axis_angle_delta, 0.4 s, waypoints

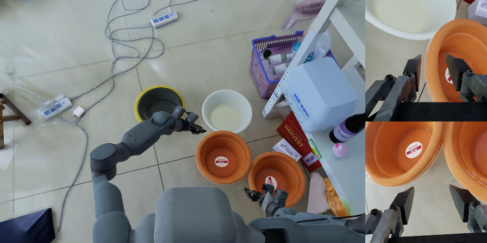R 244 -315 190, 55 24 -80, -20 -90 -40, 52. L 575 -108 191, 14 -69 -71, -72 -56 41, 34. Camera -6 25 1576, 42 -2 -91, -4 -100 0

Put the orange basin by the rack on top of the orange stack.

right position: -2.1 -2.4 1.5; rotation: -0.68 0.13 0.72 31.3; gripper: 5.8
left position: 3.1 2.9 2.0; rotation: 0.38 -0.08 0.92 1.2; gripper: 3.6
